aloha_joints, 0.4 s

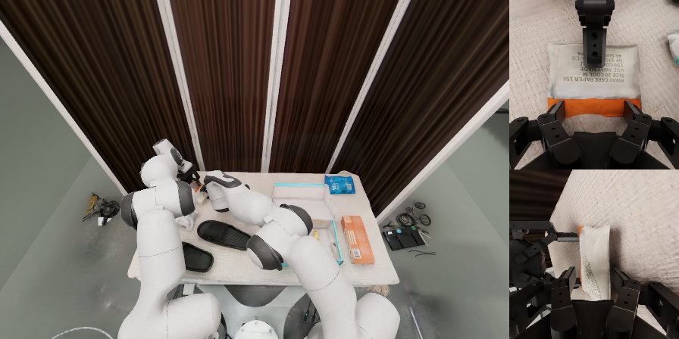R joints 45 59 -1 -74 102 163 -70, 614 326 34, 33 71 -62, -26 -56 -78, 46. L joints 18 55 2 -73 -22 107 100, 645 394 16, -19 -42 -89, -91 42 0, 72. Camera -61 52 1060, 65 1 -76, 6 -100 3
[0.318, 0.966, 0.033, -1.281, -0.386, 1.870, 1.743, 0.85, 0.782, 1.036, -0.014, -1.294, 1.779, 2.846, -1.229, 0.54]

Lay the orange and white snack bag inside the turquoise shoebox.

[0.318, 0.967, 0.033, -1.279, -0.386, 1.868, 1.743, 0.85, 0.783, 1.041, -0.016, -1.282, 1.743, 2.844, -1.187, 0.18]
